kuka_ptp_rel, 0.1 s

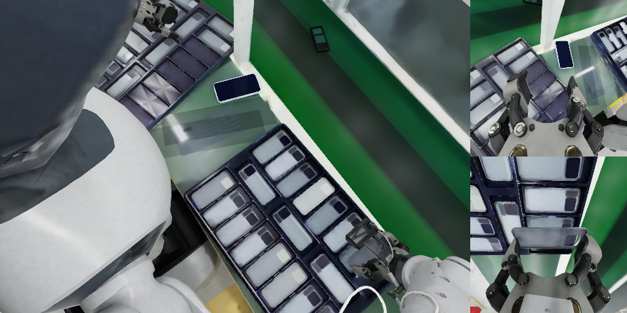R joints 39 -48 -85 -73 -54 -42 -26, 435 -426 117, 3 24 -97, 99 9 6, 111. L joints 106 -61 -131 -112 21 -41 -67, 351 406 200, 67 -45 -59, -44 -88 18, 70. Camera 157 -210 889, 16 25 -96, 83 -56 0

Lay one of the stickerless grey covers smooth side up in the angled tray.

R: PTP_REL {A1 0.98, A2 0.63, A3 0.25, A4 -1.87, A5 0.09, A6 0.52, A7 -0.64}
R: GRIP(120.6)
L: PTP_REL {A1 0.52, A2 2.08, A3 1.47, A4 0.16, A5 -2.30, A6 1.58, A7 0.03}
L: GRIP(69.5)
